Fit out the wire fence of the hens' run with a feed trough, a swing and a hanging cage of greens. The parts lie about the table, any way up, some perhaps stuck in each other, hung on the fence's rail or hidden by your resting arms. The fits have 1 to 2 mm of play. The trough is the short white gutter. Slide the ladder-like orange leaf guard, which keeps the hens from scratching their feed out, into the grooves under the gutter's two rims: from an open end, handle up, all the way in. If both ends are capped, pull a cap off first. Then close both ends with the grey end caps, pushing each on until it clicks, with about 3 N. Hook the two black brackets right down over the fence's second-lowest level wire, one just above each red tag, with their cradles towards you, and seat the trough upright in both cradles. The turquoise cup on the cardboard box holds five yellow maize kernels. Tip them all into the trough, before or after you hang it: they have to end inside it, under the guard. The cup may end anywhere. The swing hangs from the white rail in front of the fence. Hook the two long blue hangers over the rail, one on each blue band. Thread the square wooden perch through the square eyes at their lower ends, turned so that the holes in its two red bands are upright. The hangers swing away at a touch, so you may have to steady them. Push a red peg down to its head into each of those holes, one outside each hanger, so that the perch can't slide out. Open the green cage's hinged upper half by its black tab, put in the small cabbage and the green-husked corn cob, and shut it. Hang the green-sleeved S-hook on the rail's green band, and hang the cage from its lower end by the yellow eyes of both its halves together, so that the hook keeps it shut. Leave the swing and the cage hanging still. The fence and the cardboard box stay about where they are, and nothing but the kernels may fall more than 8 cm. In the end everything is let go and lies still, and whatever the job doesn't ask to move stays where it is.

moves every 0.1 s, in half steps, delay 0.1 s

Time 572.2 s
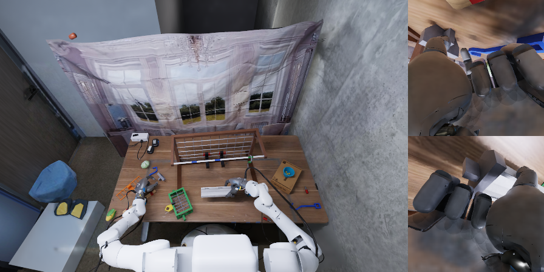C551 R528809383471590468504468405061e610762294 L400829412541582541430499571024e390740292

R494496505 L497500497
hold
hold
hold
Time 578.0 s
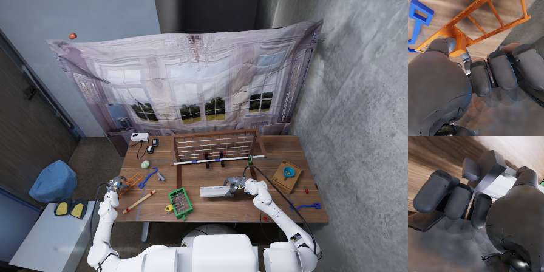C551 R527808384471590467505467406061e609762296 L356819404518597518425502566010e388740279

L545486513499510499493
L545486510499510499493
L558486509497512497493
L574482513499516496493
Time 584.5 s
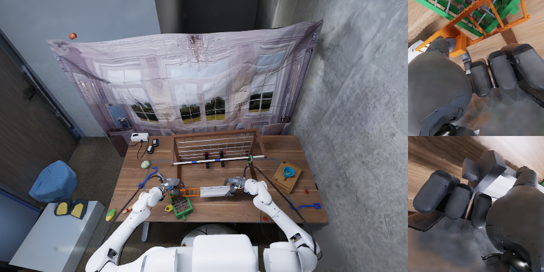C551 R527808384471590467505467406061e609762296 L456805382529595486493517598010e388740272

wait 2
L504502502
L508502500500498500493
L513500499
L517500501
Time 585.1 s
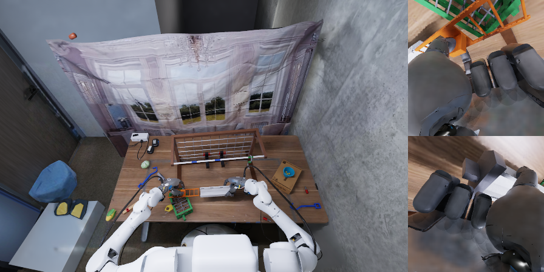C551 R527808384471590467505467406061e609762296 L457805382529595486492517598010e389741272

L515500502
L517498504
L513498502
L514498501
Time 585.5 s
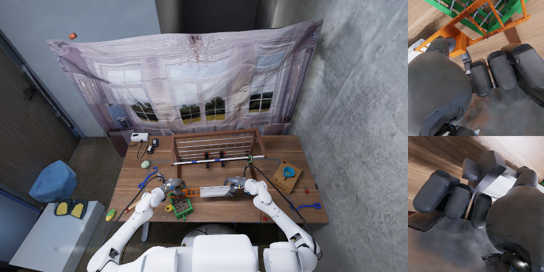C551 R527808384471590467505467406061e609762296 L459805382529595486492517598010e389742273

L515498502
L514498501
L514498501
L515498502
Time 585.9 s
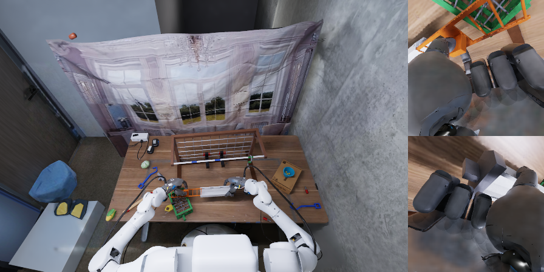C551 R527808384471590467505467406061e609762296 L461805382529595486492517598010e390743273

L514498501
L508498500
L504498502
hold
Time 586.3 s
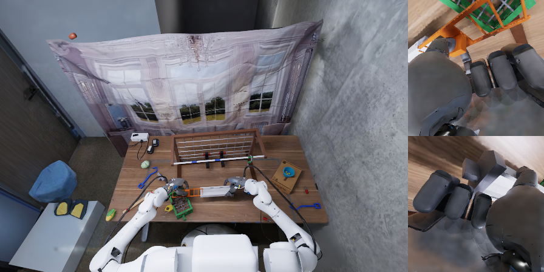C551 R527808384471590467505467406061e609762296 L463805382529595486492517598010e390744274

hold
L515498502
L527498503
L537498502
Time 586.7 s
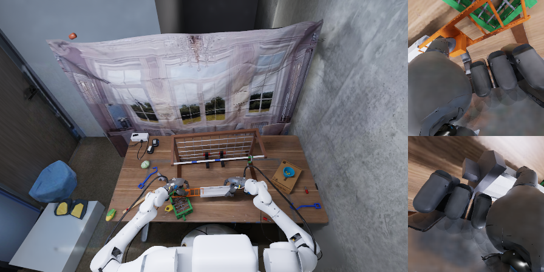C551 R527808384471590467505467406061e609762296 L465805383529595486492517598010e391745275

L540498502
L549498503
L559496502
L566496504
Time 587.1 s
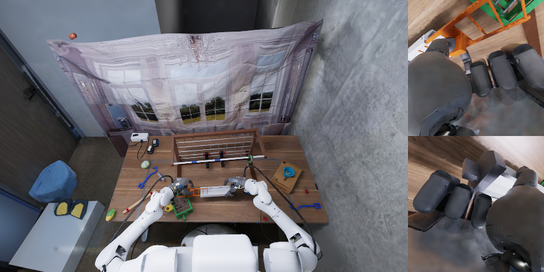C551 R527809384471590467505467406061e609762296 L472805383528595486491517598010e393749278

L569496504
L571496503
L571494503
L571494503
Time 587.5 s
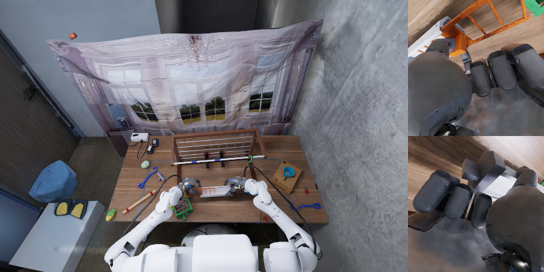C551 R527809384471590467505467406061e609762296 L484805384528595486491517598010e399755283

L571494503
L571496503
L565496503
L547496501
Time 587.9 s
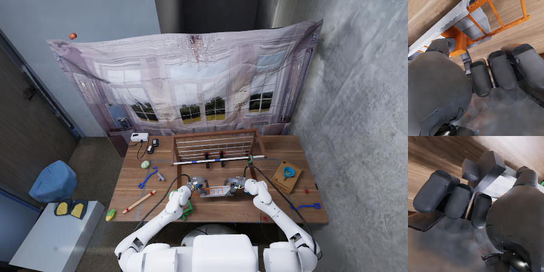C551 R527809384471590467505467406061e609762296 L497805385529595486491517598010e405761290

L537498502
L531500504
L531498501
L523500501
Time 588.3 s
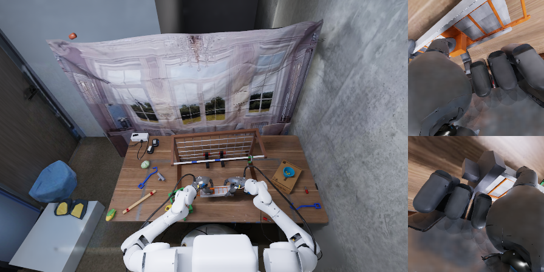C551 R527808384471590467505467406061e609762296 L504804385529595486492517598010e410763293

L520500501
L514500501
L514500501
L514500501
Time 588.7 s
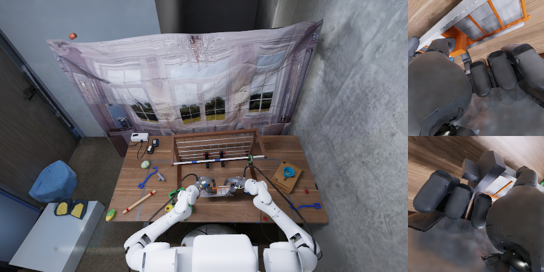C551 R527808384471590467505467406061e609762296 L507804385529595486492517598010e412765295

L517500501
L513500502
L506500500
hold
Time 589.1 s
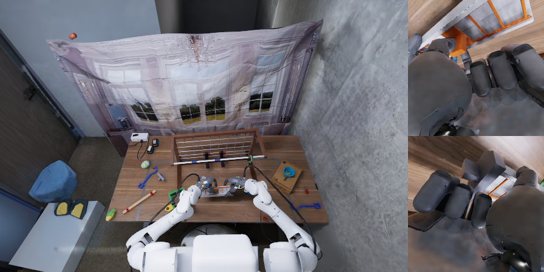C551 R527808384471590467505467406061e609762296 L510804385529595486492517598010e414765296

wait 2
L500500500501500501516
L500500500501500501516
L500500500500500500510
hold
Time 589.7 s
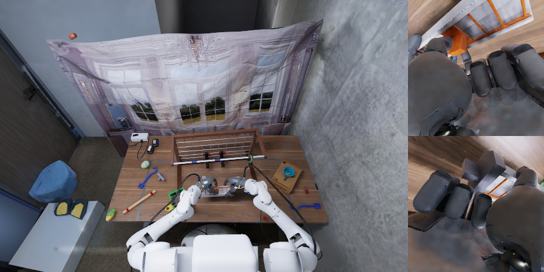C551 R527808384471590467505467406061e609762296 L510804385529595486492517598020e414765296

hold
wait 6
L493476504
L487452507
R508500500503502500490 L471438516504498499500
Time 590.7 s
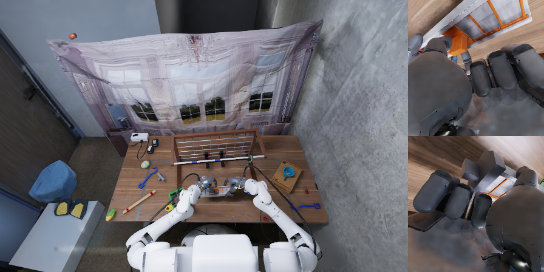C551 R527808384471590467505467406061e609762296 L509802385529595485492518598020e413765297

R516498499506504500490 L461442520506496497500
R517498498506504500490 L443468520506490497510
R514498498504504502490 L431490520504488496510
R514498498504504502490 L424502518504486496505
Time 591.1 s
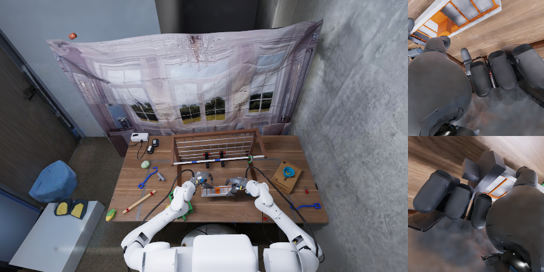C551 R529808384470591471503470405061e611762293 L501793389531594490489515598027e409762296

R509498498 L446502512504490499500
R507498496503502500490 L447508511503490497509
R509496498 L441508513504490496509
R511496498503504500490 L420512519506486497500
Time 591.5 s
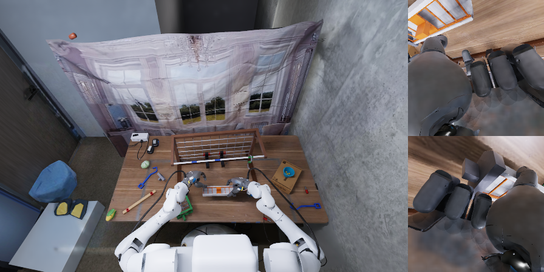C551 R531808384469591473501472404061e612761291 L490793392535594495482512598035e405760288

R510496499 L444510510503490497500
R509498498504502499490 L446514509501490499509
R510498499506502500490 L439514513504488496509
R511498498504504502490 L423518519504484496500
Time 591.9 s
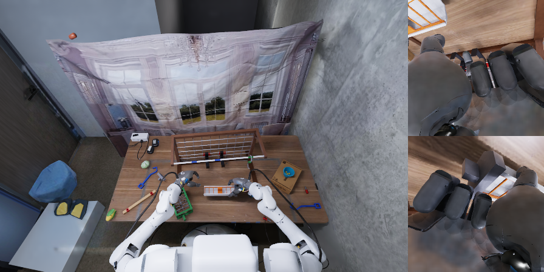C551 R533808384469592476499474403061e613761288 L479795395537593501475509596043e402759281

R509498498 L447516511501490499500
R509498498503502500490 L449516509503490497509
R511496498504502499490 L440516515504488496508
R513498496504502499490 L423524517504484496500
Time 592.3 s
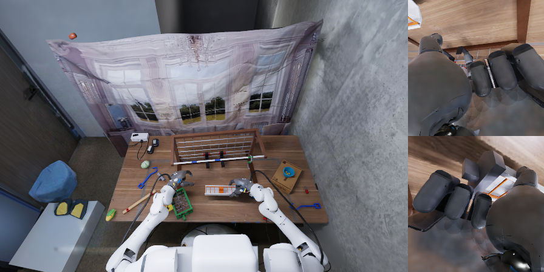C551 R535807383468592478497476403061e614761286 L467797398539592506468507595051e401758275

R507498499 L450516511503490497500
R510498499503502500490 L450516508503490497509
R511496500504504502490 L441514513506488495509
R513496499504504502490 L426522517503486494505
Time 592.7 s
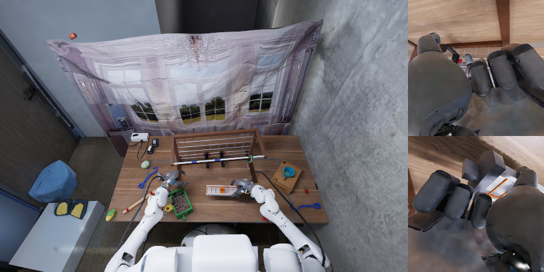C551 R537807383468593481496478402061e615760283 L456800401541590513461505592058e400758271

R507498496 L450518511502490496500
R507498496503502500490 L450514511503490497509
R509498498504502499490 L441514513504488496509
R511498498504504499490 L426520517506486495500
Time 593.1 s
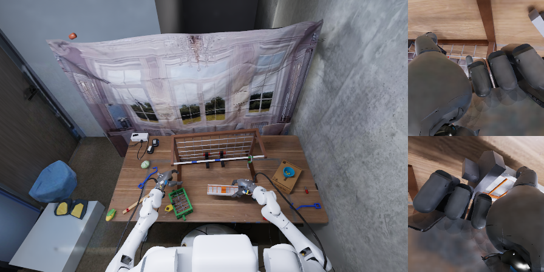C551 R539807383467593483494480402061e615760281 L445803404542589518455504589067e401758268

R510498499 L451514512504490496500
R510496499503502500490 L450514511503490497508
R511496500506502500490 L443512515504488496508
R511496498 L426518517504484496500
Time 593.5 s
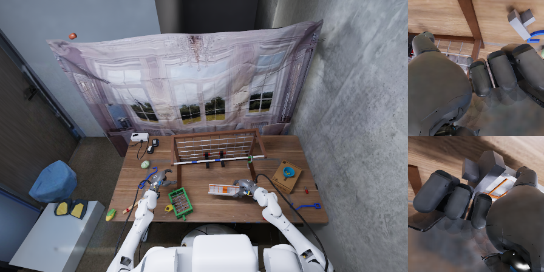C551 R541806383467593486492483402061e616760278 L434806406543587524448502586074e402759266

R507498496503502500490 L450514511502490496500
R507498499 L451512512503490494509
R510498499504504502490 L441510519506488495509
R511496498504504502490 L431512520506486495500
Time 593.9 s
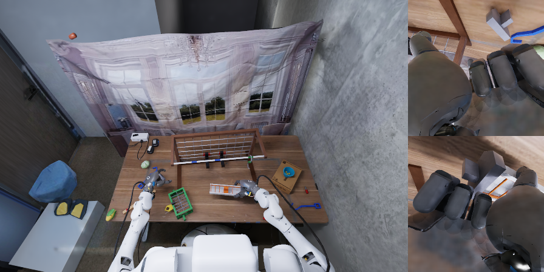C551 R542806383467594489490485402061e616759276 L423809409544585530442502581082e402760267

R507498496 L450508514504490496500
R504496499503500500490 L460504513504492499509
R504496499 L464504511503494497509
R506498497503502500490 L464504511503494497500
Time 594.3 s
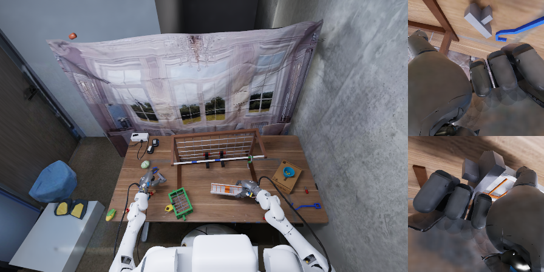C551 R544806382466594491489486402061e617759273 L413811411543583535437501577090e403761268

R504498499 L470502511503494497500
R504498499 L477500510503494497500
R503496500 L483500508
R501496501503500500490 L484500506
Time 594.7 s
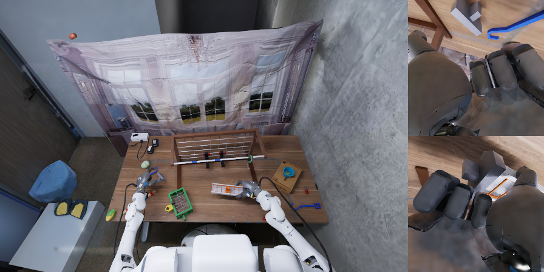C551 R545806382466594492488487402061e617759272 L407812413543582538434501575092e404761269

R500498500 L484498506501496499500
R501498499 L484498506
L486500505503496497500
L491500505
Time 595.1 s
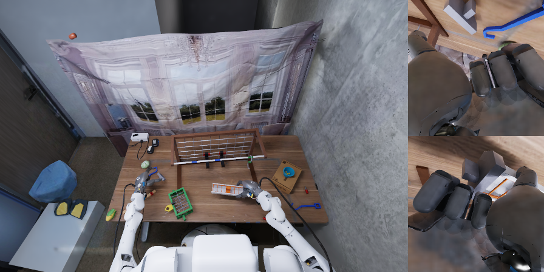C551 R545806382466594493487488402061e617759272 L405812414543581539433500574092e404761270

L496498504
L500496503
L501496501
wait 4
L500530503
L500560506
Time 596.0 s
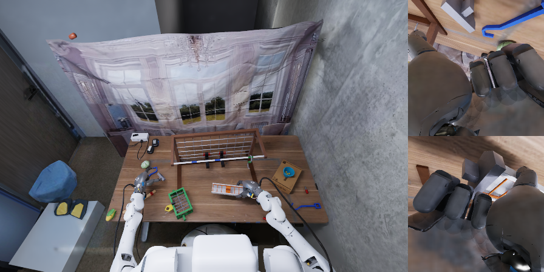C551 R545805382466594493488488401061e617758271 L404812414543581540432500573092e404762271

L503576503
L510562507
L512548513
L518538516
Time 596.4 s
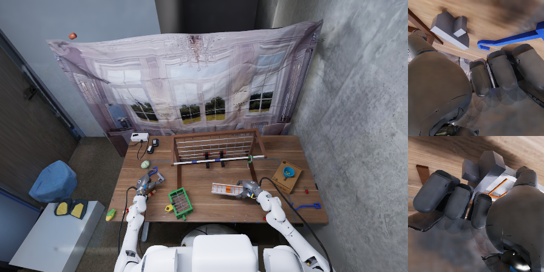C551 R545805382466594493488488401061e617758271 L404824415543581540432500573092e407765276

L518532516
L516526515
L515524513
L511516509
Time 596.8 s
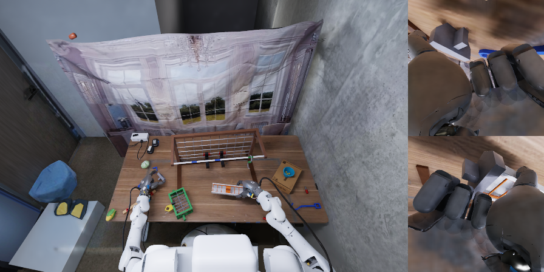C551 R545805382466594493488488401061e617758271 L407830418543581540432500573092e410766280

L508510506
L504504504500500503460
L501504501500500503460
L503502500500500500460
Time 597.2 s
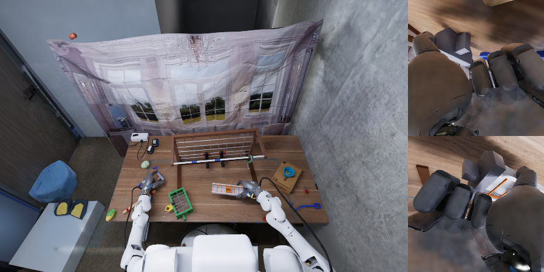C551 R545805382466594493488488401061e617758271 L408832419543581540432500573074e411767282

L501502499500500500460
L501502499500500500460
L501474499
L501448499
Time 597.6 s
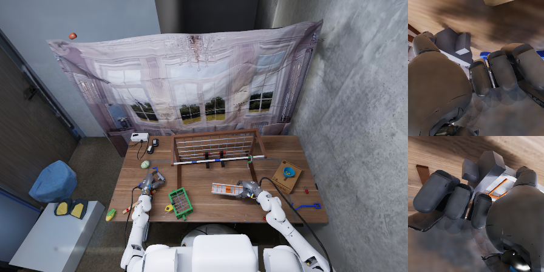C551 R545805382466594493488488401061e617758271 L408832419543581540431500573074e411767282

L500428500
L497426500
L497456497
L497484497
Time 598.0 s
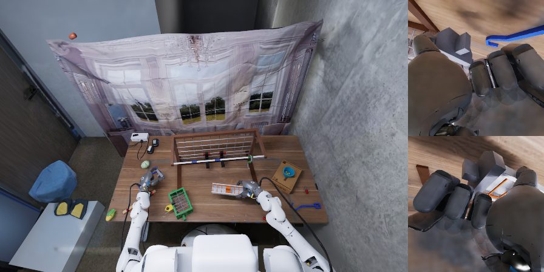C551 R545805382466594493488488401061e617758271 L408819419543581541431500573074e408765277

L499502496
hold
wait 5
L529494493497508503490
L557488488497516506490
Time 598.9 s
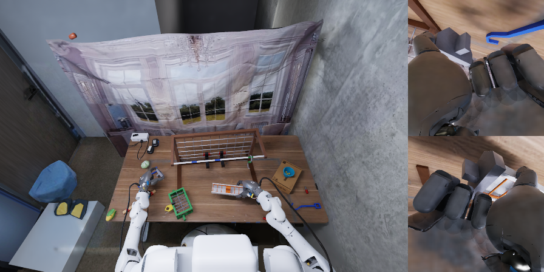C551 R545805382466594493488488401061e617758271 L409818419543581540432500573074e407765276

L574484486497522508490
L547494489497514506490
L546492488500512506490
L559492484498516507490
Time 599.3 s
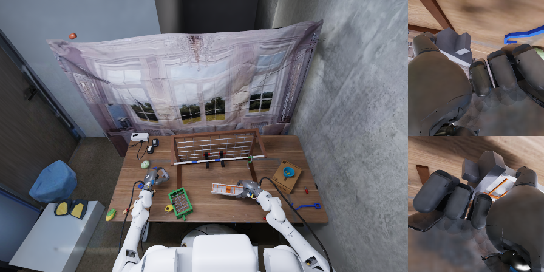C551 R545805382466594493488488401061e617758271 L420816417543584534440498580074e406763274

L577488481497520508490
L547492489497512506490
L547490489498514504490
L560490485498518507490
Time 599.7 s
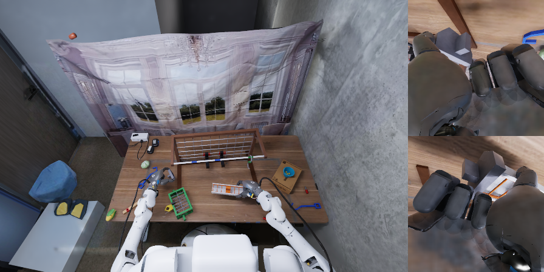C551 R545805382466594493488488401061e617758271 L431814414543586528449498586074e404762273

L576484485497520508490
L549490491498512504490
L547486492498512504490
L559486487498516507490
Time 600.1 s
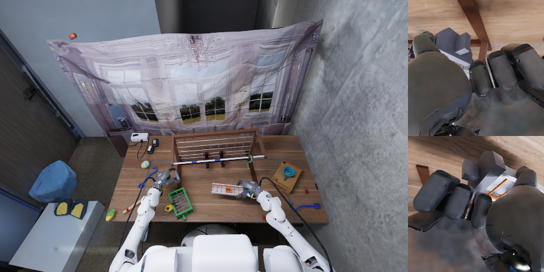C551 R545805382466594493488488401061e617758271 L441812411542588521458498591074e403761274

L577480486500522508490
L548488493500514506490
L546486493498512504490
L557486488498516507490
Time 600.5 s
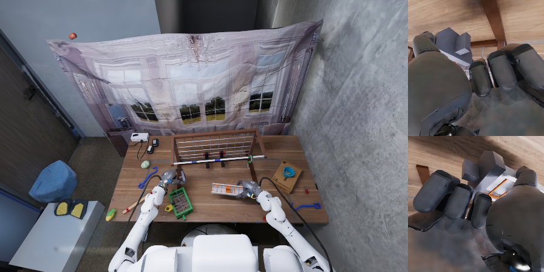C551 R545805382466594493488488401061e617758271 L452810408540590515469498595074e403760276

L577480486498520507490
L550486492498514504490
L548486493500514506490
L558486490498516507490
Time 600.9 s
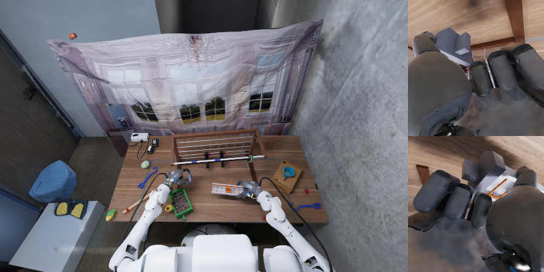C551 R545805382466594493488488401061e617758271 L463808406537592509479498598074e402760279

L577480486498520507490
L548484493501512504490
L550484495500512503490
L561486490497516506490
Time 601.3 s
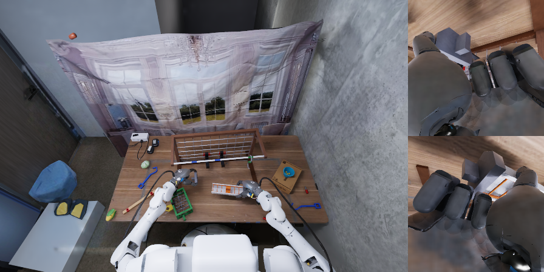C551 R545805382466594493488488401061e617758271 L474805403534594504489499599074e403760283

L573480487498520507490
L551482494501514504490
L541486497500510503490
L538490495500510503490
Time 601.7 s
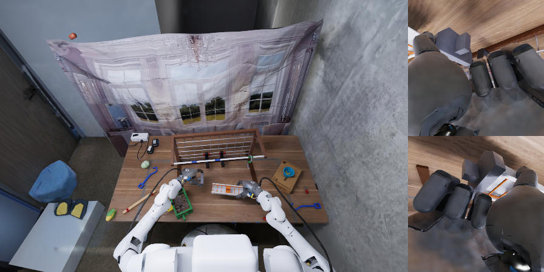C551 R545805382466594493488488401061e617758271 L484803401530595499500501600074e404760288

L540486496500510503490
L533488497500508503490
L528490498501506501490
L523492498501506501490
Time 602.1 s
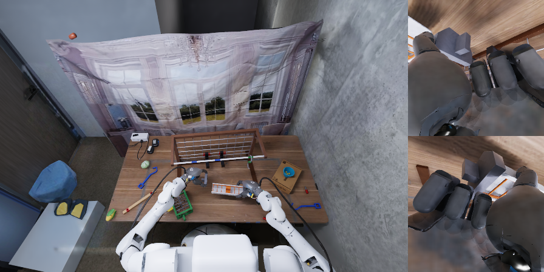C551 R545805382466594493488488401061e617758271 L490802400528596497505502600074e406760292

L519494497
L518494499500504500490
L520494498500506500490
L518494499
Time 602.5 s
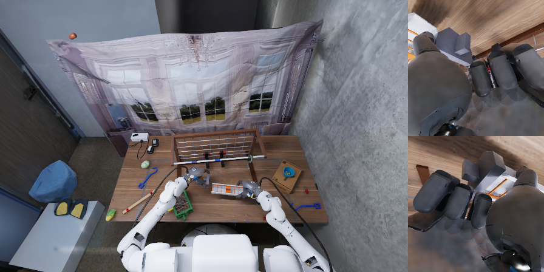C551 R545805382466594493488488401061e617758271 L494801399527596496508502600074e407761293

L511496500
L506498500
hold
hold
